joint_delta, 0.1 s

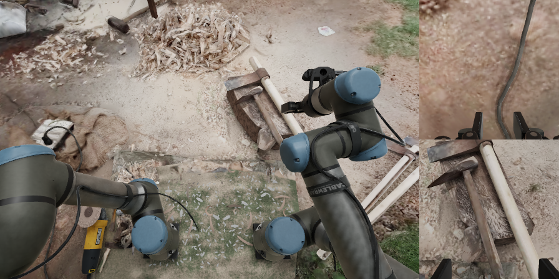R joints -72 -54 -113 -77 83 16, 376 -285 429, 47 0 -88, 0 -100 0, 88. L joints 21 -112 -111 -48 87 101, -55 793 57, 8 1 -100, 17 -99 1, 36. Camera -82 12 1035, 50 2 -87, 1 -100 -2

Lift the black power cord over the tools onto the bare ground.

L437562516430518437501
